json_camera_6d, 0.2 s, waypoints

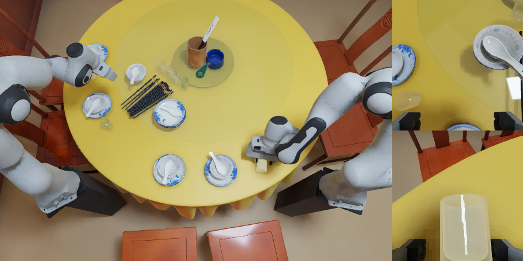R 343 160 1268, -5 73 69, -98 -16 10, 62. L -480 -312 1293, 4 5 100, 83 56 -6, 70. Camera 1264, -1 -39 -92
{"right": {"position": [0.343, 0.160, 1.268], "rotation": [-0.187, 0.668, -0.720, -0.981, -0.165, 0.102], "gripper": 0.062}, "left": {"position": [-0.480, -0.312, 1.293], "rotation": [0.558, -0.829, 0.021, 0.829, 0.556, -0.060], "gripper": 0.070}}

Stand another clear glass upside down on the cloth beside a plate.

{"right": {"position": [0.339, 0.158, 1.269], "rotation": [-0.156, 0.532, -0.832, -0.984, -0.161, 0.082], "gripper": 0.061}, "left": {"position": [-0.515, -0.316, 1.311], "rotation": [0.399, -0.917, 0.003, 0.917, 0.398, -0.033], "gripper": 0.071}}
